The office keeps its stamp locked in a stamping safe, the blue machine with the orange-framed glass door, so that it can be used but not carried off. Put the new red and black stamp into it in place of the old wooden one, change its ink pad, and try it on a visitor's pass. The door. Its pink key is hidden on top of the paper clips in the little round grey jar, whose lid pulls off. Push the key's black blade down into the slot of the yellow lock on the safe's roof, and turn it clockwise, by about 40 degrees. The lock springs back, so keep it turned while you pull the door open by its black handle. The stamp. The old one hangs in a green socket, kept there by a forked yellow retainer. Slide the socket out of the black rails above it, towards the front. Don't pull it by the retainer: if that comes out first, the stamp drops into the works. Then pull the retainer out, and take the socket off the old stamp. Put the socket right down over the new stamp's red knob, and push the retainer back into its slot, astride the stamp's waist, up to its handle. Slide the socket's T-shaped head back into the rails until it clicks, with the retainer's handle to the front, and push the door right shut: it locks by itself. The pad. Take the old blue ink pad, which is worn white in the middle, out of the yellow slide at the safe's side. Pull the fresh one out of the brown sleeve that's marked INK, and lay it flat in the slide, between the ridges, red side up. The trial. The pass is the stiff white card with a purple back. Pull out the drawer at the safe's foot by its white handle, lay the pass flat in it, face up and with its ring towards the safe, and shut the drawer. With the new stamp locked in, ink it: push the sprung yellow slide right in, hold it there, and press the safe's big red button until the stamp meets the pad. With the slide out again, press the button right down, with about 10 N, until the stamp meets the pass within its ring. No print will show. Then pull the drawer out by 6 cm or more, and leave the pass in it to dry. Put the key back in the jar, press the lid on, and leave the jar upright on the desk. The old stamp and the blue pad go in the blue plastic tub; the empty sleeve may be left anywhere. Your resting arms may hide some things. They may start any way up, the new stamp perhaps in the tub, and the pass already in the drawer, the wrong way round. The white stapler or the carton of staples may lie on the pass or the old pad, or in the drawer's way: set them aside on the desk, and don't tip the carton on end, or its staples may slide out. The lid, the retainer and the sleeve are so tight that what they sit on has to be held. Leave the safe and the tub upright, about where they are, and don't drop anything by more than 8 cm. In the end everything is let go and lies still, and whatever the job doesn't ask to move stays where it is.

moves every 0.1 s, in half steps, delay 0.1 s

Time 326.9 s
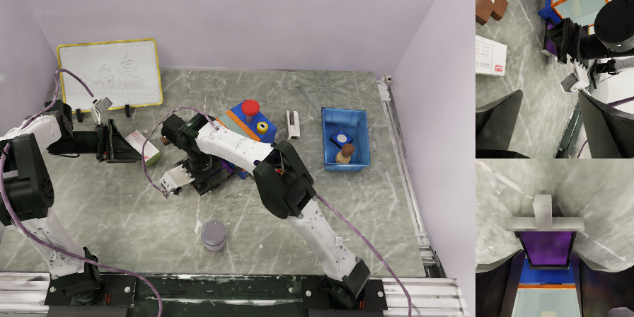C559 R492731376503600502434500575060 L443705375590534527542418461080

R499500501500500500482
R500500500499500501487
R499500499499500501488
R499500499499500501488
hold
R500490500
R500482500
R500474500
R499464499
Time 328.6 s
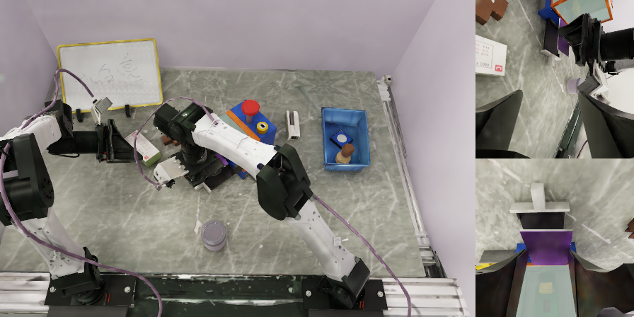C559 R488719375501600504435498576055 L443705375590534527542418461080

R502488482
R499488487
R498488489
R496488490
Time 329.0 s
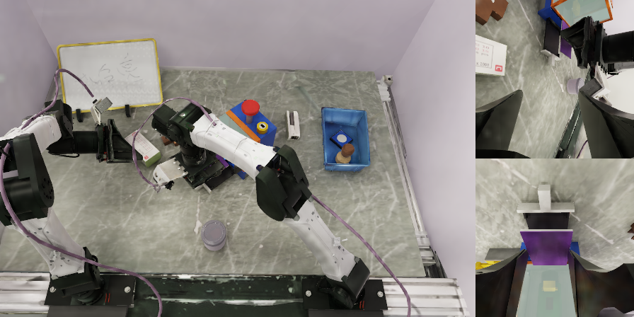C559 R488719374503600502435500576055 L443705375590534527542418461080

R495486491
R493488493
R493490495
R497496497
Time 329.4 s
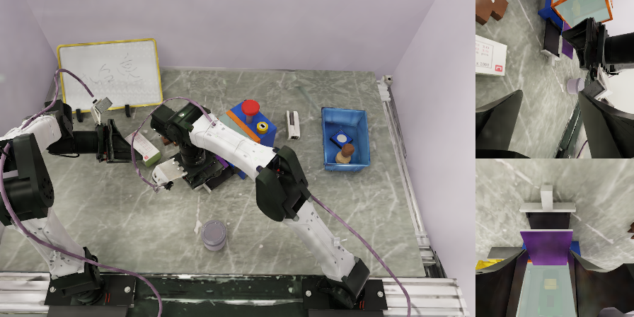C559 R488717373503600502435500576055 L443705375590534527542418461080

hold
hold
hold
R503500500507500505490
R503498500514500509490
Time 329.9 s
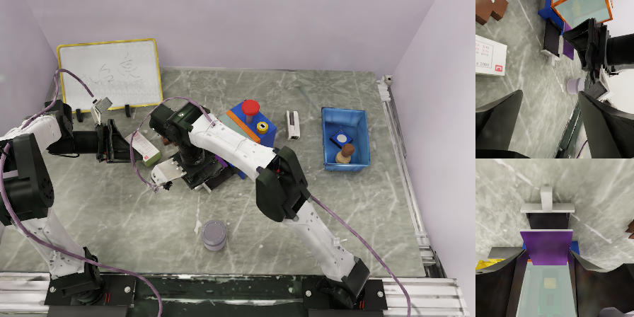C559 R488717373503600502434501576055 L443705375590534527542418461080

R501492501521500514490
R485464513531500525490
R472446523538500533490 L514496495492498497500
R472446526541500536490 L527490491483496494500
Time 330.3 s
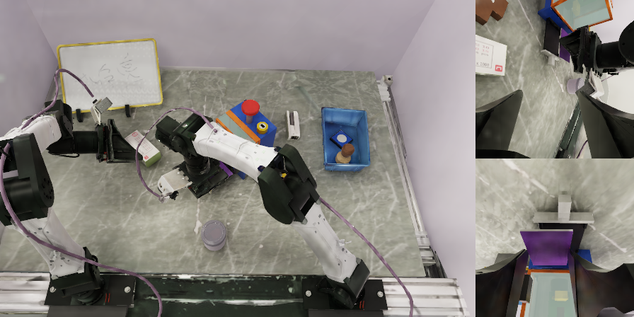C559 R491721369501600504434498575055 L443704375590534527542418462080

R475456526541502533490 L544484489472494487500
R478464526540502531490 L557474488467494484500
R475464529541504533490 L564466493465494480500
R473460527540504534490 L564460499464492479500
